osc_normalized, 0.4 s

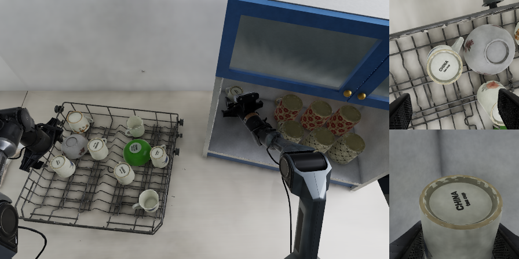R 614 -231 103, 92 25 -29, 26 -97 0, 59. L 376 389 162, 14 7 -99, 93 -36 10, 81. Camera 11 -2 871, 52 -7 -85, -6 -100 4

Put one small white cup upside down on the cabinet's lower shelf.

[-0.005, -0.004, -0.071, -0.007, 0.014, -0.003, 0.18, 0.006, 0.016, -0.059, -0.003, 0.015, 0.001, -0.64]
